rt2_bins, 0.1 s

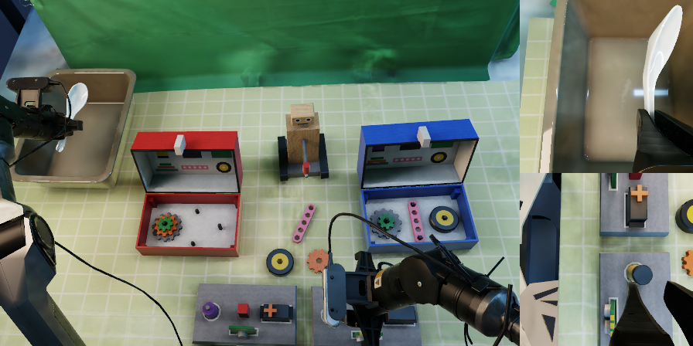R 168 -61 86, 0 42 -91, 100 1 1, 34. L 516 509 118, 51 -1 -86, -2 -100 0, 10. Camera -2 5 851, 49 10 -87, 5 -100 -8

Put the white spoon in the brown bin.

0 128 130 123 127 129 129 167 130 128 123 128 128 128 255
